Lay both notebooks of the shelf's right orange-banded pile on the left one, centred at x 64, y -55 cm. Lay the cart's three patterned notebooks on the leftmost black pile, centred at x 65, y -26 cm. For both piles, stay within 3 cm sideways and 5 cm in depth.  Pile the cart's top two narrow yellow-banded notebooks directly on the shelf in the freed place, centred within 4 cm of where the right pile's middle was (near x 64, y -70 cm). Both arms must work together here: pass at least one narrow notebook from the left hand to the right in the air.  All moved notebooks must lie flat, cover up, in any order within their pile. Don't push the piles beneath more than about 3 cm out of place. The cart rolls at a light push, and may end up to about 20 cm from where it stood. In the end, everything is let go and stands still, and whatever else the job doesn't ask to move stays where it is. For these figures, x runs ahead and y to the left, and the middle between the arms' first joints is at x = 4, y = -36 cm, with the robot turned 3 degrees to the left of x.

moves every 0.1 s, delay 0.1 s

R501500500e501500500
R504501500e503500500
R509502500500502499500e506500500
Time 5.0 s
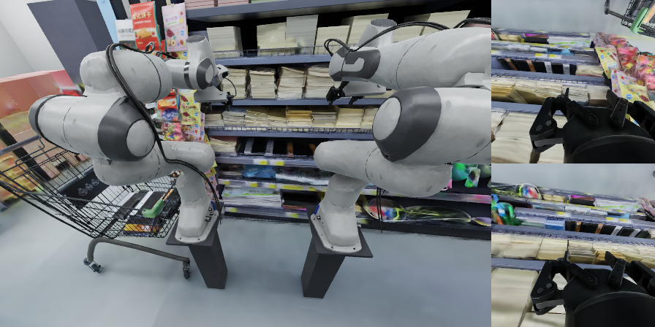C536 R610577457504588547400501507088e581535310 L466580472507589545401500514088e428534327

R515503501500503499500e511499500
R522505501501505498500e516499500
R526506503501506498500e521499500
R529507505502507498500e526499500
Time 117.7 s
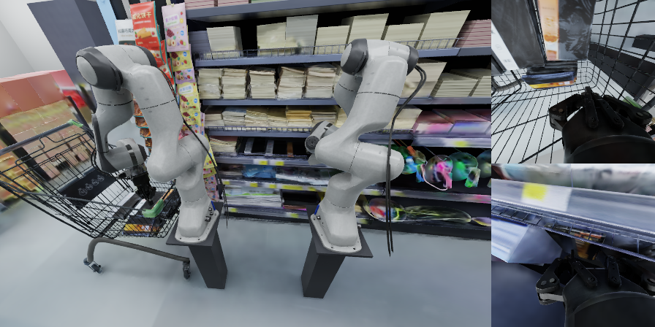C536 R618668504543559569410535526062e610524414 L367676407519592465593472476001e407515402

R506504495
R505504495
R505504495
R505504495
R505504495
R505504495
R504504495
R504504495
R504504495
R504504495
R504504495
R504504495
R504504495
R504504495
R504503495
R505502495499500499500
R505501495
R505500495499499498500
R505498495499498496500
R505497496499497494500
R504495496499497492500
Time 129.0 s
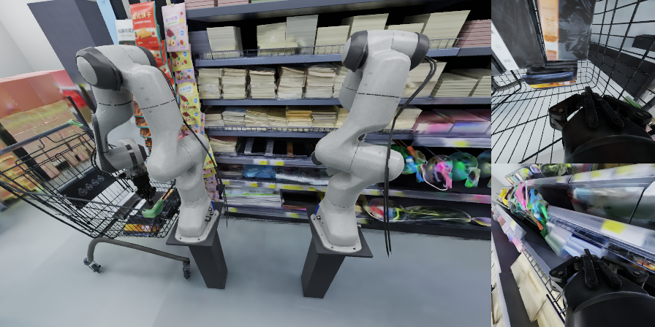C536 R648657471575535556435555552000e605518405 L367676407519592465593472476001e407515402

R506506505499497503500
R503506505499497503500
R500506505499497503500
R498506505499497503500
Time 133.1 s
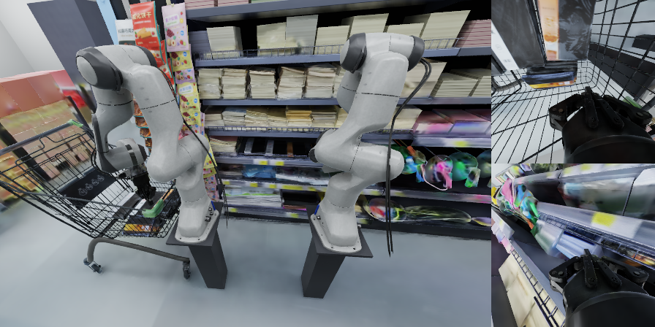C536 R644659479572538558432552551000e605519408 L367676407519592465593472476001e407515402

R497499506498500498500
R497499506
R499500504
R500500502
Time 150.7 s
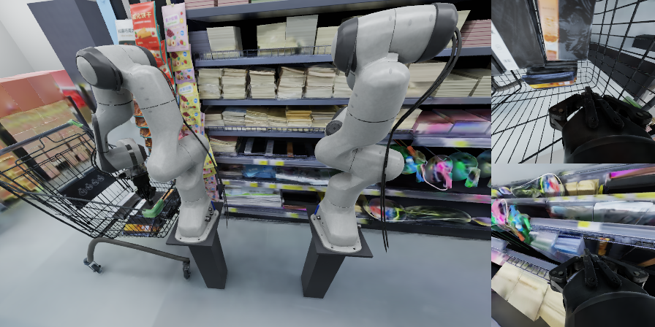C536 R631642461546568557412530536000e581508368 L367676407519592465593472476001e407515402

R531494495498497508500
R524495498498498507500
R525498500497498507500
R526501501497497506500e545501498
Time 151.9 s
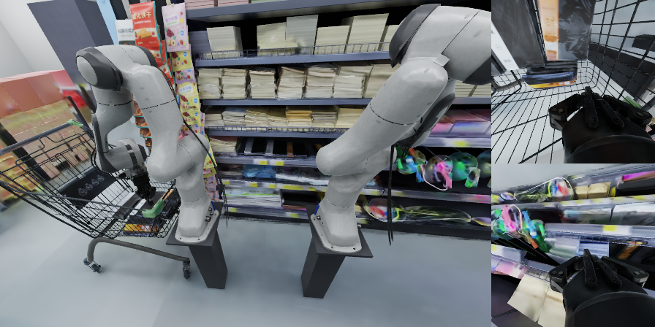C536 R663642452541571557409526534000e614515351 L367676407519592465593472476001e407515402

R548492505505487493500
R537490508505489494500
R539488509507488493500
R543487510507487492500e541556447
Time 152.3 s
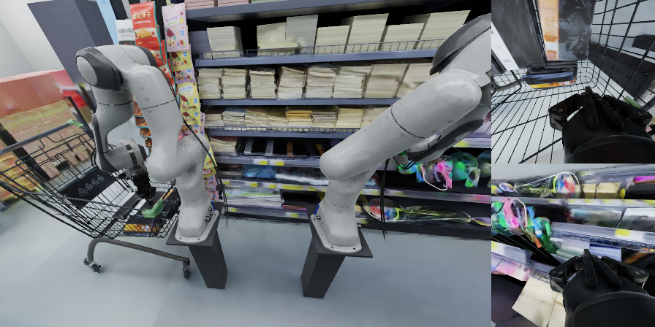C536 R672643450540569561408528529000e626525339 L367676407519592465593472476001e407515402

R551486510508486490500
R543486510507489492500
R545486509508489493500
R549486508508488492500e527554472
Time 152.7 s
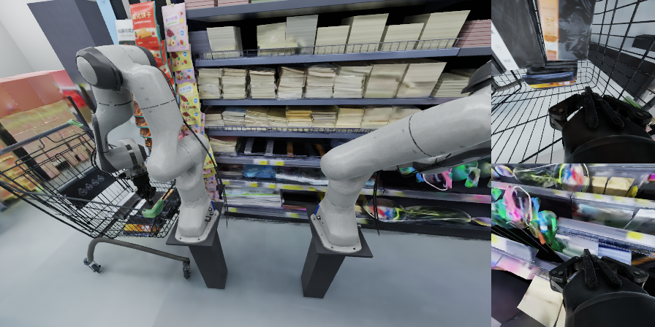C536 R682644450538564567408532523000e635538327 L367676407519592465593472476001e407515402

R555486507508487491500
R560487507508487491500
R562489507509487491500
R552489507508489492500
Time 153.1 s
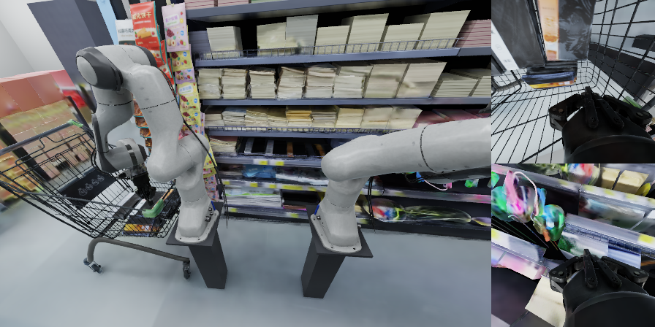C536 R695644449535558573408535516000e641552321 L367676407519592465593472476001e407515402

R552490508508490492500
R550490508507490492500
R549490507507491492500
R542488506506492492500e517529507
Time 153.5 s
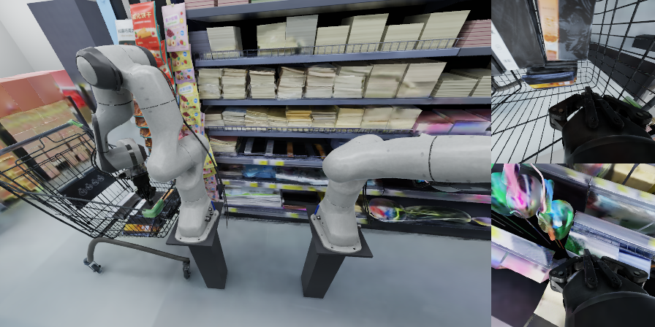C536 R706646451531552579408537511000e648565320 L367676407519592465593472476001e407515402

R538488505505493492500
R535486503505494493500
R534485502504495494500
R533484501504495494500
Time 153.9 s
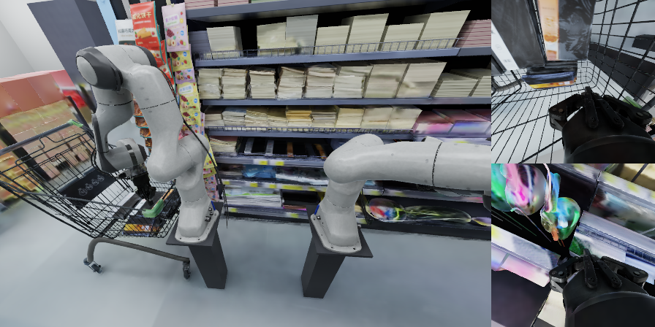C536 R711648452529549582409539509000e651572321 L367676407519592465593472476001e407515402

R531483501503495494500
R530483500503495494500
R529483500503496494500
R528483499503496494500
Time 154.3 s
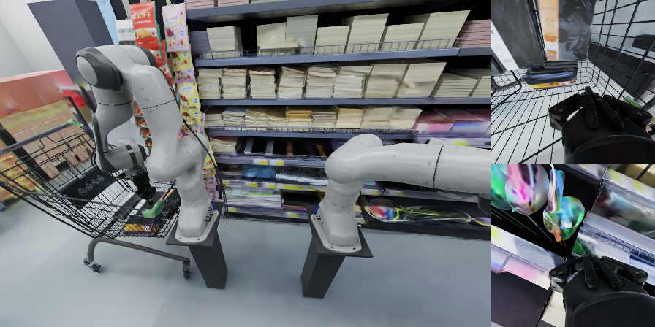C536 R715648452528547584409540508000e653575323 L367676407519592465593472476001e407515402

R526482499502496494500
R523482498502497494500
R521481498501497494500
R519481498501497494500e502491506
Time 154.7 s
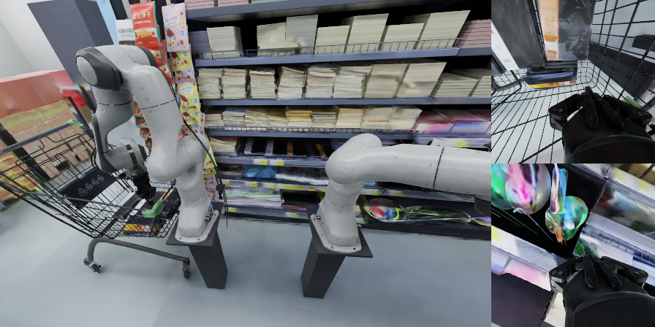C536 R717649453527545585409540508000e654577324 L367676407519592465593472476001e407515402

R518481497501497494500
R517480497501498494500
R517479496501498494500
R515480497500499496500
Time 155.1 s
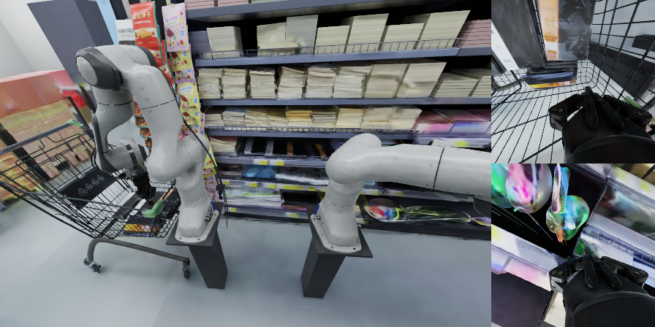C536 R718648452527544586410542506000e655578324 L367676407519592465593472476001e407515402

R512484498500499497500
R506490500
R501496500
R499499500
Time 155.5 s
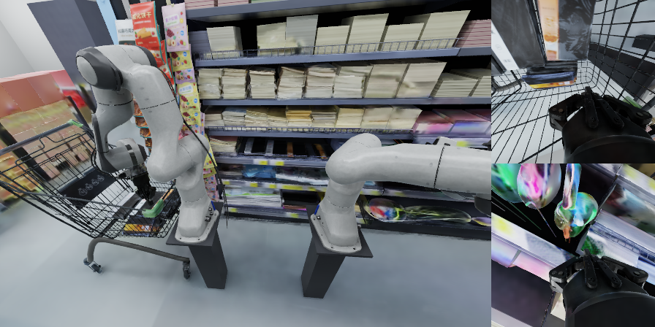C536 R722644452527543586411545506000e655576325 L367676407519592465593472476001e407515402

R498501499
R498502499
R498503498
R498503498
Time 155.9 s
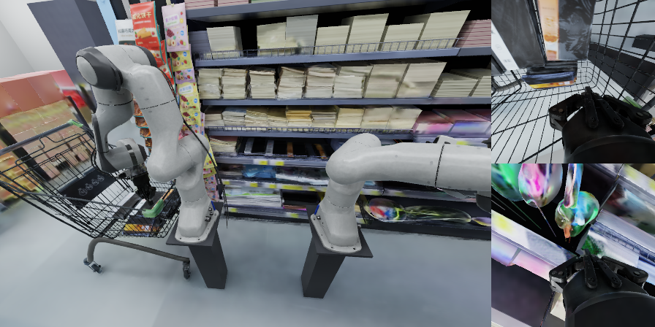C536 R722643452527543586411545505000e655575325 L367676407519592465593472476001e407515402

R497503499
R498503499
R498502499
hold
hold
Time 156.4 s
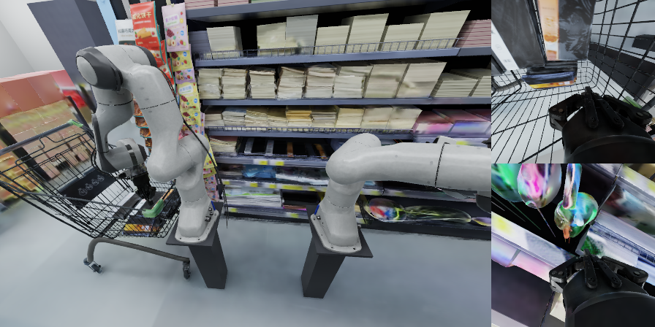C536 R721644452527544586411545505000e655575325 L367676407519592465593472476001e407515402

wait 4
R507508506504501504500
R514517513509501509500
R519523523512501512500
R523528534514500513500
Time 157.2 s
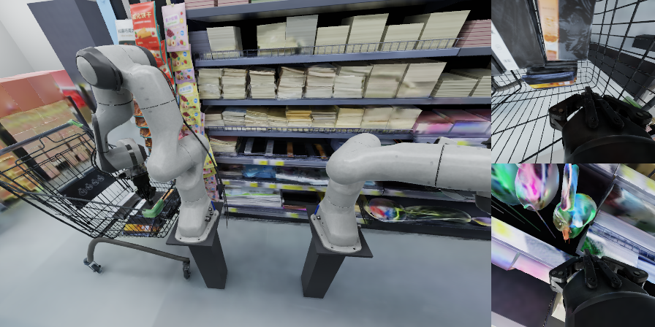C536 R723646452526542587408539508000e657579328 L367676407519592465593472476001e407515402

R520527541513499511500
R518524544511498509500e524545548
R515519539509498507500e519534545
R513514534507498504500
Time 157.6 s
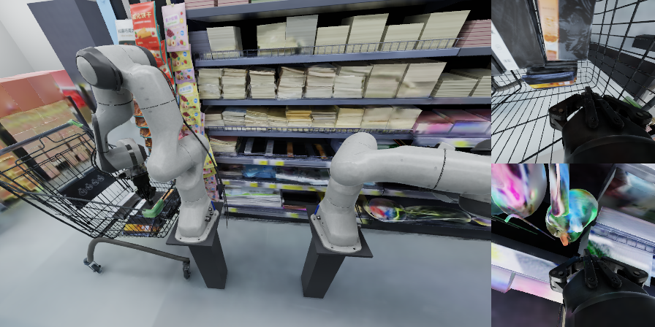C536 R727653462521536591404527511000e662589336 L367676407519592465593472476001e407515402

R512511529505498501500
R511509526504498500500
R510509525503498500500
R508510526
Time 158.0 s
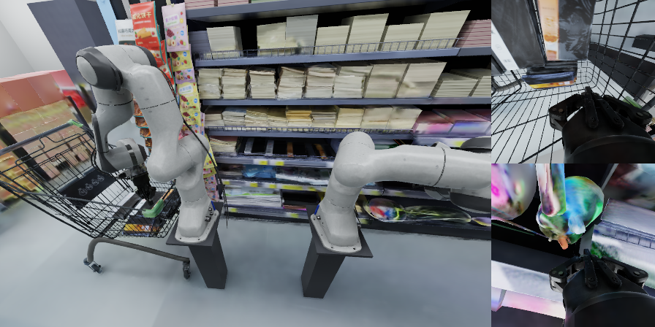C536 R729654470519534592404525511000e666592345 L367676407519592465593472476001e407515402

R503509521
R497508515
R492507510
R489507509
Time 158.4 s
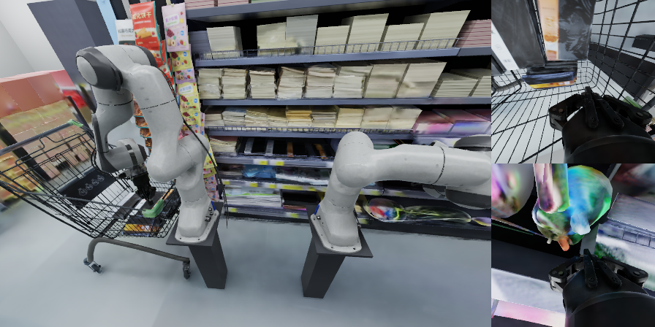C536 R730655473519534592404525510000e667593348 L367676407519592465593472476001e407515402

R486507510
R484507510
R481507511
R479507511
R477506512
R475506512
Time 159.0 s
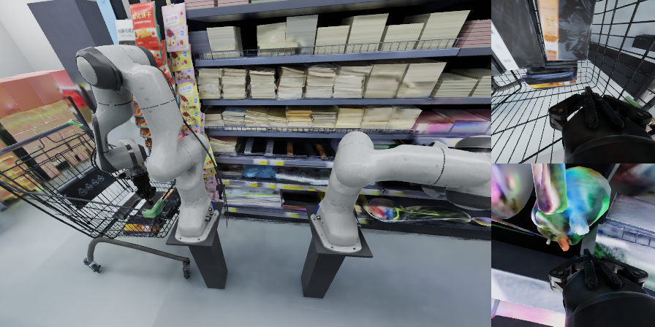C536 R730655473520534592404524512000e667594347 L367676407519592465593472476001e407515402

R473506513502497500500
R471506514502497500500
R470506514502497499500
R469506515502497499500
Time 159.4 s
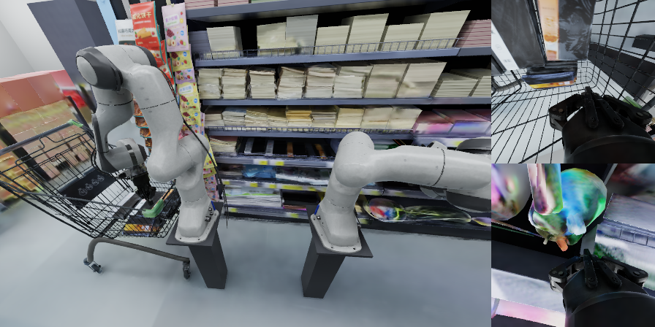C536 R729655472520534592404523513000e666594345 L367676407519592465593472476001e407515402

R471505515502496499500
R473504516502496499500
R475504517502496499500
R476504518502496499500
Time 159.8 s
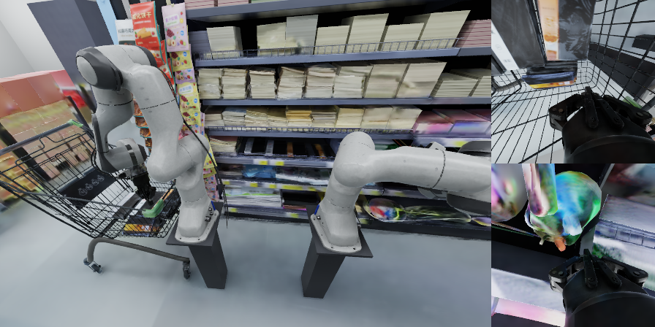C536 R727655472521534592404523513000e665594343 L367676407519592465593472476001e407515402

R476504518502496498500
R476504518502496498500
R476504518502496499500
R476504518502496499500
R476504518502496499500
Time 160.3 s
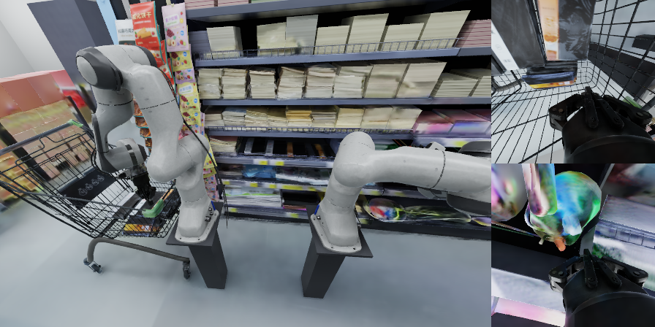C536 R727655472521534592404523513000e665594343 L367676407519592465593472476001e407515402

R476504518502496499500
R476504518502496499500
R476504518502496499500
R476504518502496499500
R500500500500500500500
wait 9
R501501503500499500500
R503502507501497499500
R504502510501496499500
R506504513501495499500
R502506516500496499500
R498506516500497500500
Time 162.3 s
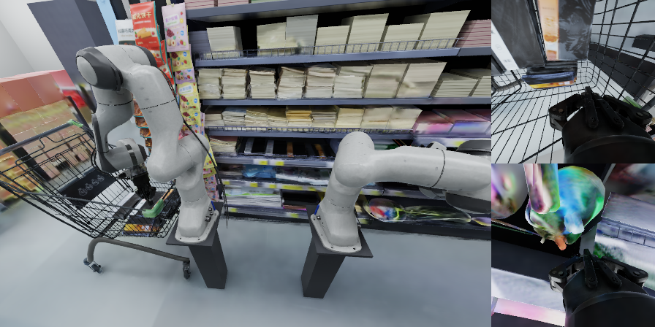C536 R728655473519533593404524511000e666595346 L367676407519592465593472476001e407515402

R496505514
R493505511
R492506510
R491506510
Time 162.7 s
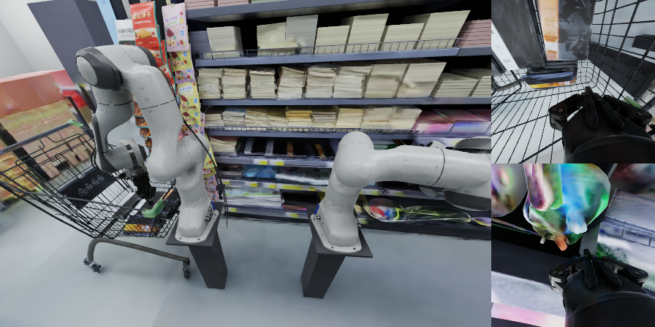C536 R729655474519533593404525511000e667595348 L367676407519592465593472476001e407515402

R490506510
R489506510
R488506511
R487506511
R486506511
R485506512
R484506512
R483506512
R482506513
R482505513
R481505513
R481505513
R481505513
R481505512
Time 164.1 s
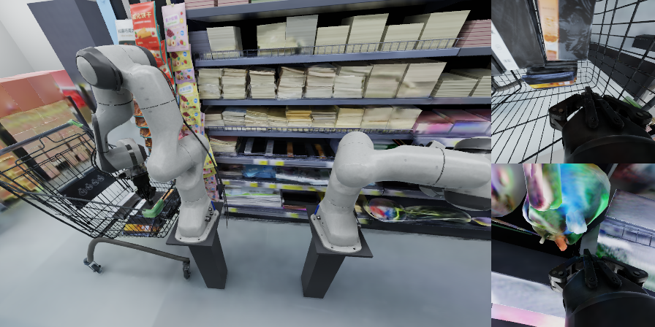C536 R729655475519533592404525511000e667595348 L367676407519592465593472476001e407515402

R481505512
R481505512
R481505512
R481505512
R484504510
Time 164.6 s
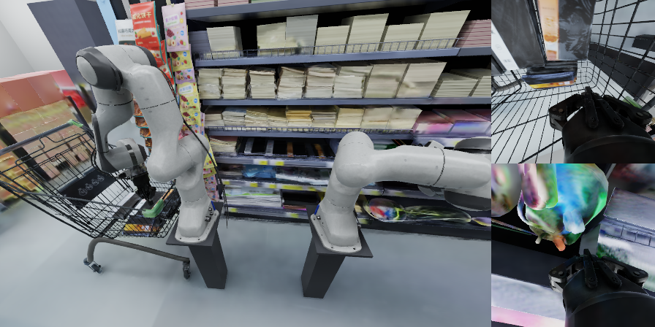C536 R727655476518533592403524511000e667595348 L367676407519592465593472476001e407515402

R489503507
R492502505
R494502504
R494502504
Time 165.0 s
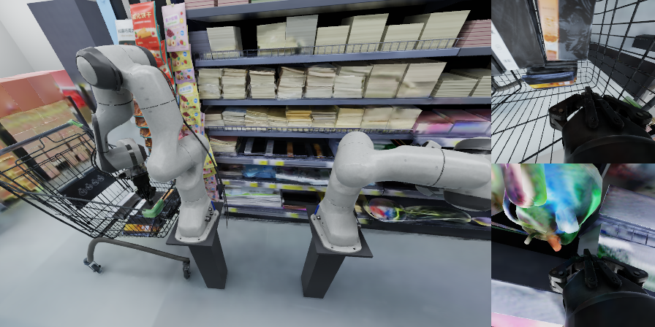C536 R726656477518533593403523510000e667595347 L367676407519592465593472476001e407515402

R494502504
R494502504
R494502504
R494502504
R494502504
R494502504
R494502504
R494502504
R493502504
R492502504
R491502503
R490502503
R489502503
R489502503
R489502503
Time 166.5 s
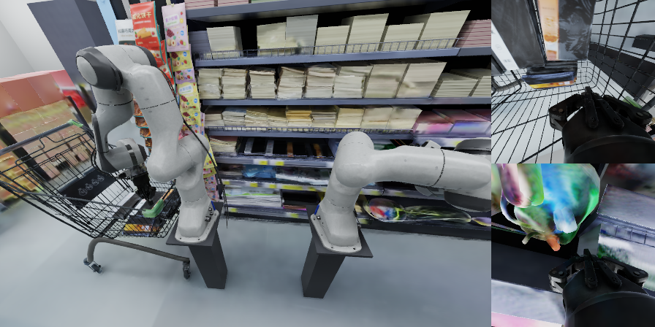C536 R725656477518533593403522510000e666595347 L367676407519592465593472476001e407515402

R489502502
R490502502501498498500
R491502502501498497500
R493503503501498497500
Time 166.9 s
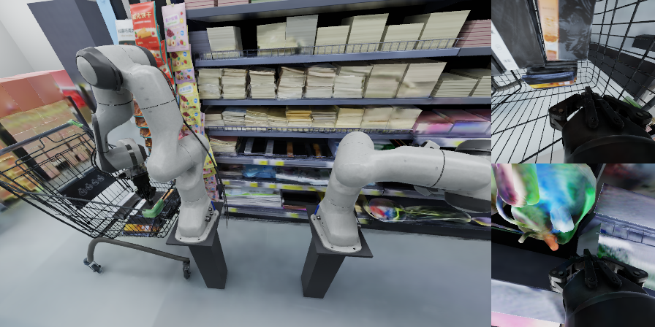C536 R723655477517533593403522510000e666595346 L367676407519592465593472476001e407515402

R494503503501499497500
R494503503
R494503503e499504499
R494503503e500504500
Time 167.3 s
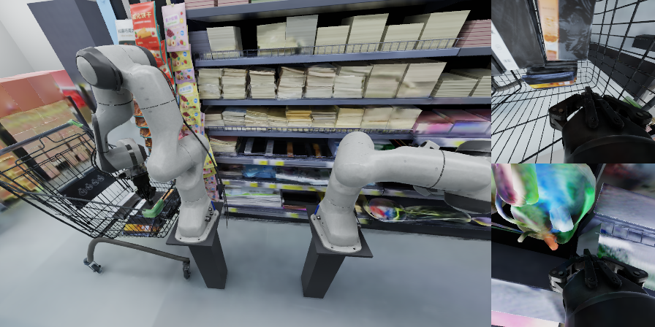C536 R723655477518533593403523510000e666595345 L367676407519592465593472476001e407515402

R494503503
R494503502
R496503501
R496503501
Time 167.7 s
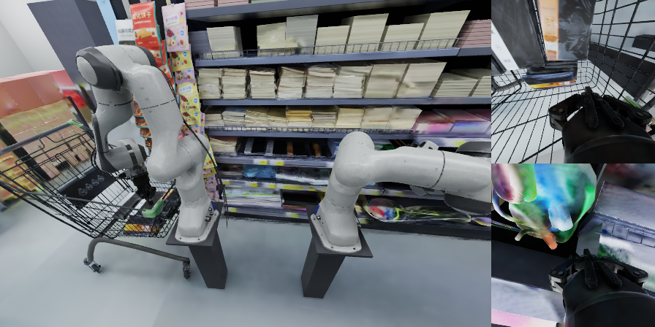C536 R723655477518532593404524510000e666596345 L367676407519592465593472476001e407515402

R497503501
R497503501
R497503501
R497503501
R497503501
R497503501
R497503501
R497503501
R502503499
R507503497
R507501489
R507499481499499499500
R505495468497500497500
R503491457495500495500
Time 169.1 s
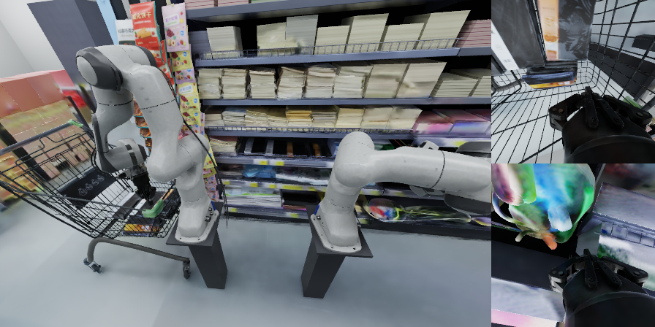C536 R722655475518532593403524510000e665594342 L367676407519592465593472476001e407515402

R499484448492502494500
R495480444489504492500
R495480447488505492500
R489479454485507492500
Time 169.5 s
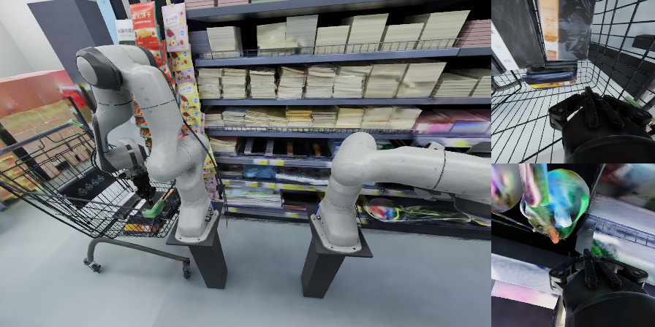C536 R718649463521535591405529510000e660587331 L367676407519592465593472476001e407515402

R482480459483507492500
R476480463482508493500
R483487470485506494500
R479492474485507496500
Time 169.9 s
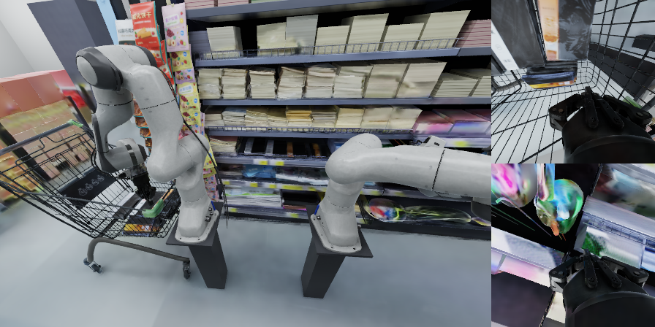C536 R710643458526543587407534511000e653578321 L367676407519592465593472476001e407515402

R476497478485509499500
R471496481486511500500
R480497482489510501500
R479498483490511502500
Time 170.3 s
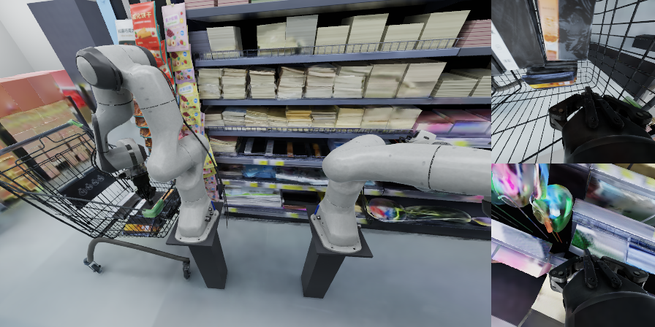C536 R698641456529551581407536511000e645570315 L367676407519592465593472476001e407515402

R478499483490513503500
R474498486491514503500
R484499486493512502500
R483500487493512502514e481475495
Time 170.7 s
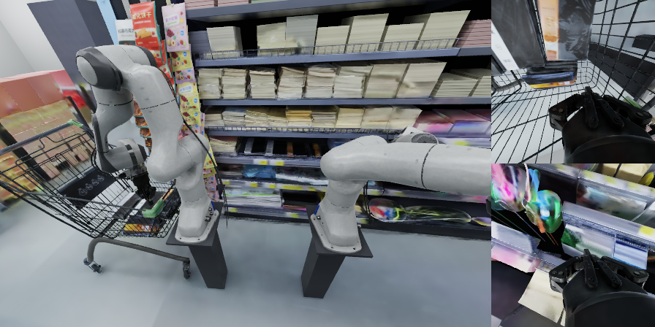C536 R685640456533558575407534515000e640565311 L367676407519592465593472476001e407515402

R482502488494513503506e482475497
R477501490493514503500
R486501490494513502495
R485501490495513503509
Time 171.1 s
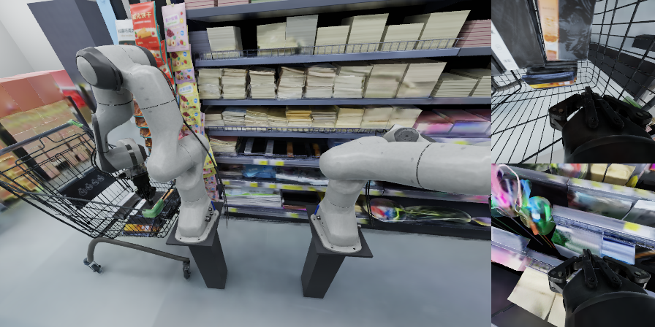C536 R673640457535562570407531519006e636561310 L367676407519592465593472476001e407515402

R484502491495514504509
R479501492495516505508
R488501492496514504500
R486501493497513504509e492477508
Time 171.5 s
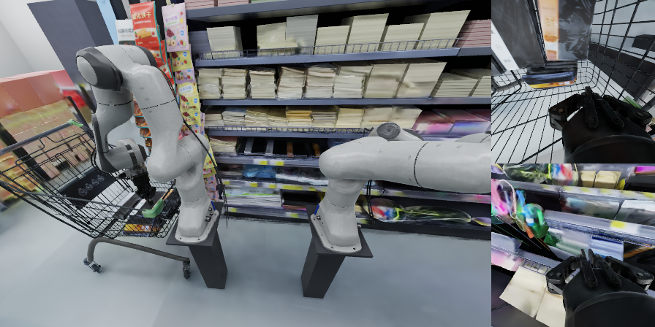C536 R662640458538566565407528525015e634557311 L367676407519592465593472476001e407515402

R485501494497513504509e494475510
R480501495497514504509
R490501495497512503500
R488501498498510501509e499477515
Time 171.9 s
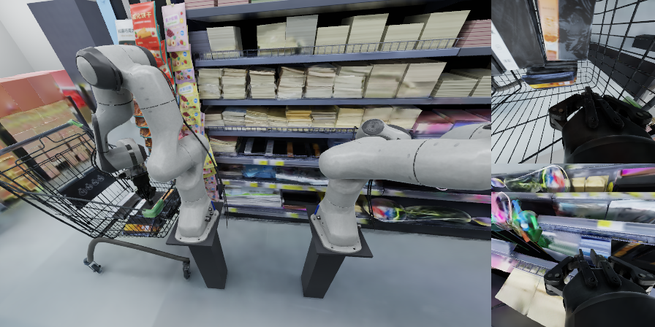C536 R650640458539569561408525531024e633553312 L367676407519592465593472476001e407515402

R500500499499509501509e500481513
R509500499499508500509
R517500500499507500500
R521499500500507500500
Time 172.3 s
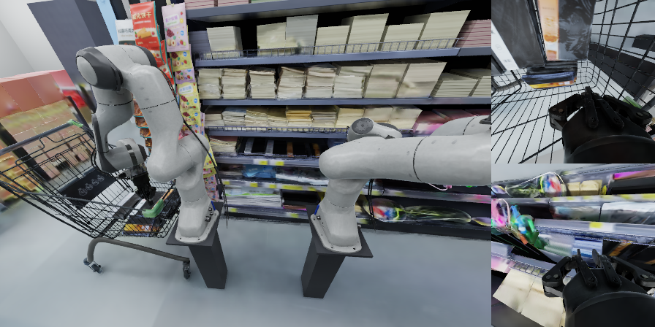C536 R645640457540570559409524532034e633550314 L367676407519592465593472476001e407515402

R522498501500506500500
R522498502500506500500
R519497502500505500500
R514498503500503500500
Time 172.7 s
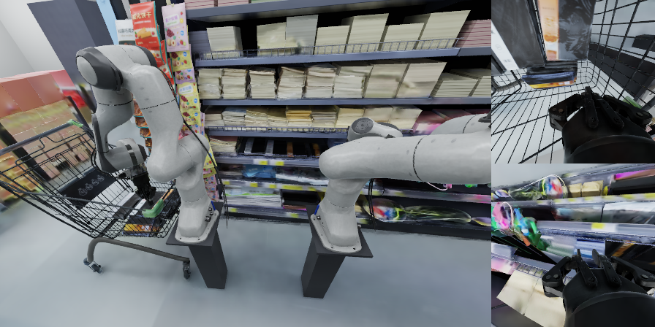C536 R648640457542571557410524536034e633549315 L367676407519592465593472476001e407515402

R508499503
R503500502
hold
hold
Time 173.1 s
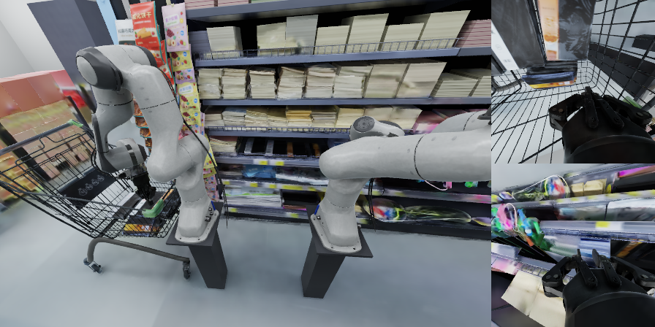C536 R650640458543571556410525537034e633548316 L367676407519592465593472476001e407515402

hold
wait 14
R492504511503502500505
R484509522505503499505
R480512530506504499500
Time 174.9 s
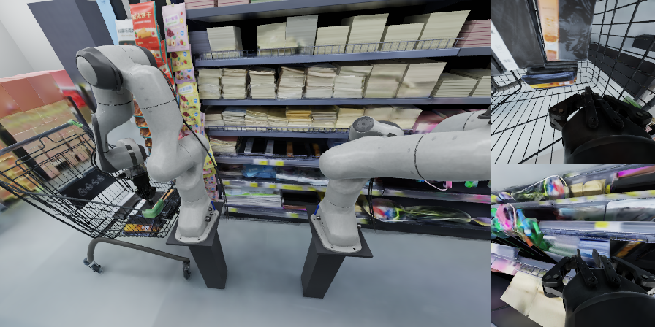C536 R649641458543570557411524538039e636548319 L367676407519592465593472476001e407515402

R472513534506502497507e545503550
R466512534505501495507e542496560
R469510529504501494505
R467511525503500492506
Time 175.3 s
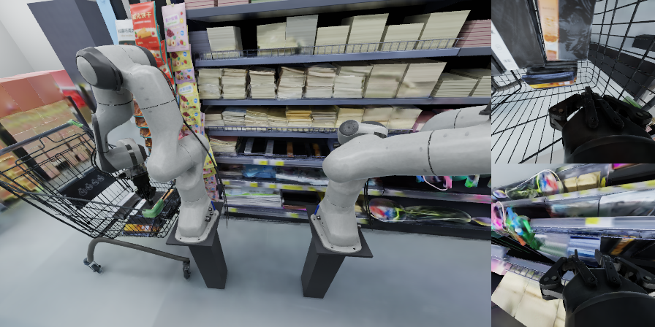C536 R638644467544567559411524540046e646549330 L367676407519592465593472476001e407515402

R466511521502500490507
R468510518501500489507e514476575
R466510520502500491511e509475581
R468511522503500493512
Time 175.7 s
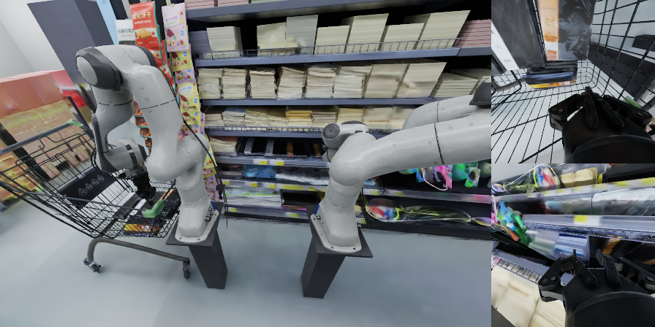C536 R627647473548564560413529538054e654547348 L367676407519592465593472476001e407515402

R472511521504501495509
R484508518503502496500
R488507517504503498514e495488550
R492506516504504500514e493489543
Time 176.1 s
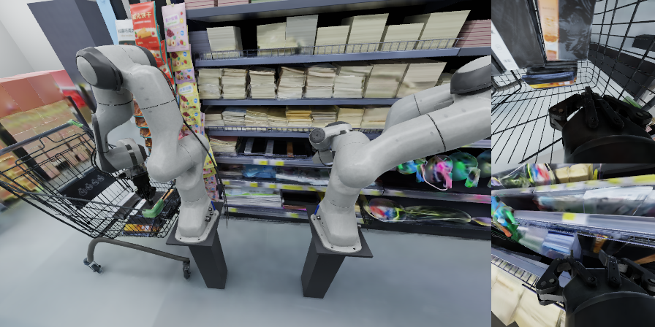C536 R617650477549562562413530539068e656544366 L367676407519592465593472476001e407515402

R493506516505504500514
R494505515505503499506
R494504514504503499500
R495503513504503499500
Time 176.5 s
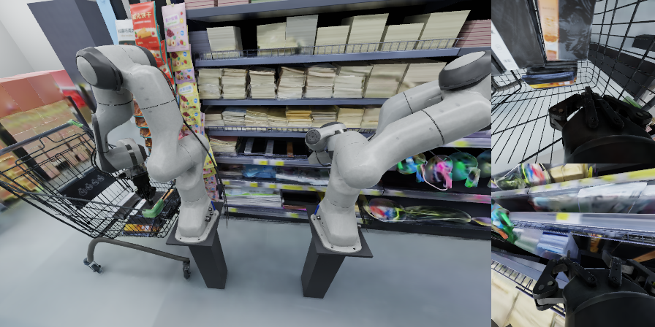C536 R614652479549561562413528540078e655543372 L367676407519592465593472476001e407515402

R496502513504503499500e492493528
R497502512504503499500e491493527
R497502512504503499500
R499501511503502499500
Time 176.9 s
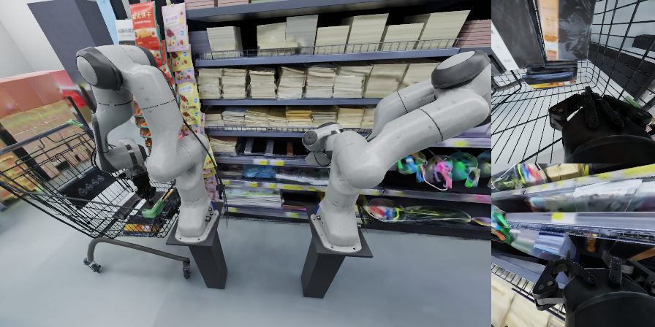C536 R611653481548561563413526542078e655543377 L367676407519592465593472476001e407515402

R501500510503502498500
R503499508502502498500e492493515
R504499507502502498500
R504499507502502498500
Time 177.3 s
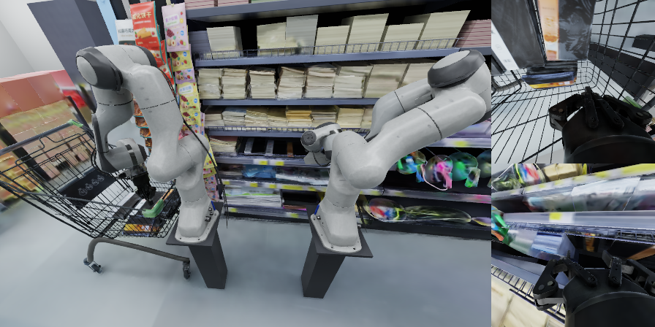C536 R611653482548561563413526542078e654542380 L367676407519592465593472476001e407515402

R503499507503502498500
R502499506502501498500
R501499504
R502499502
